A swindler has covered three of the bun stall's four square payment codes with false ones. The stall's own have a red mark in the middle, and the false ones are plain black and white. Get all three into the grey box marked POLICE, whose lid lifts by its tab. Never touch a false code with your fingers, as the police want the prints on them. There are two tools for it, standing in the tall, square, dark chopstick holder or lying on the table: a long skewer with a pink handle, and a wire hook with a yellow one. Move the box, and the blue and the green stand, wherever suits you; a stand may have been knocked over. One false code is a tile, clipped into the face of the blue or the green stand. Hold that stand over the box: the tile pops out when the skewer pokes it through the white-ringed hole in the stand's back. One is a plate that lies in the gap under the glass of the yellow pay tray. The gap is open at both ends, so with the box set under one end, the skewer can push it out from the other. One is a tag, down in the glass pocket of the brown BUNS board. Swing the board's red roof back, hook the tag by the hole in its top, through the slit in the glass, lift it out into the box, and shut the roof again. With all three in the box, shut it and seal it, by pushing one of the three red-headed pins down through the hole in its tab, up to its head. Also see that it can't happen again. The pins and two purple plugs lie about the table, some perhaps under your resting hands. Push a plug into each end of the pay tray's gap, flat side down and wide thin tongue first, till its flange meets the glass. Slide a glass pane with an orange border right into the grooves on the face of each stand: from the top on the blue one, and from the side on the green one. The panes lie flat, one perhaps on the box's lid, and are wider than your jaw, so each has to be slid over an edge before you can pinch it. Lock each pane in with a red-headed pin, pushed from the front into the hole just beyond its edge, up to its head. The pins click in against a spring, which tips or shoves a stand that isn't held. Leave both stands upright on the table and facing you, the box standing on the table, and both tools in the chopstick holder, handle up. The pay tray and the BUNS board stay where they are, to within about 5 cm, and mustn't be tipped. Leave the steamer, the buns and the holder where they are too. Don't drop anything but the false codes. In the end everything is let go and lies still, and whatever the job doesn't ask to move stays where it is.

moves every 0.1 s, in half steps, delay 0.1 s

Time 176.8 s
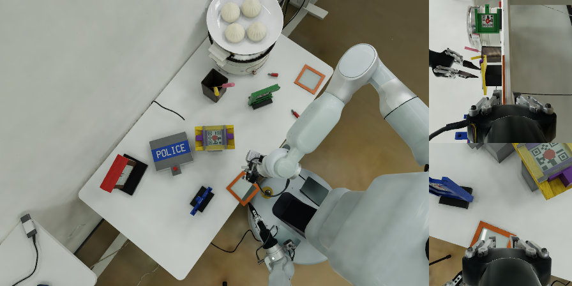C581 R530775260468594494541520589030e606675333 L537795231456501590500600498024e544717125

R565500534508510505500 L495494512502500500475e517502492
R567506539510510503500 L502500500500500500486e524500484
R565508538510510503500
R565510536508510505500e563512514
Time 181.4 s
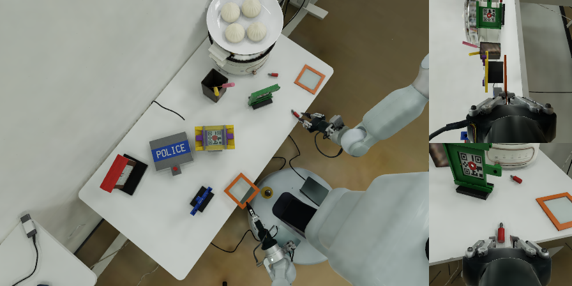C581 R595791330456571555578500563030e675674335 L532782231455515588509599488005e546704111

R498508504500502500471 L481436506493498485496
R500504496500500500471 L472436497482498476496
R498502498500500500481 L476438502491500487496
R500502498500500500487 L481432510495500485496
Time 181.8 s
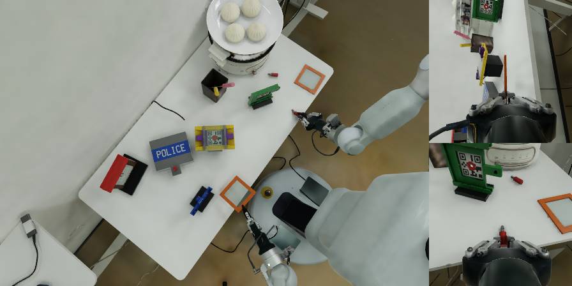C581 R594792331456571555578500563014e675676334 L527773229457531585523595477005e539688104

R498500498500500500487 L470438499484498476496
R500500498500500500487 L473436509493500489496e475432490
Re511506493 L477434514493500487496
Re513506493 L472442497482496474496
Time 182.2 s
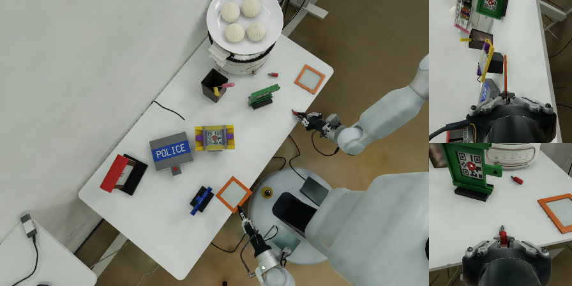C581 R593792331455571555578500563014e675676334 L522765227462549579540585466005e532671102

L473436509493500489496
L476434516493502487496
L468442499482498476496
L465436513493500491496
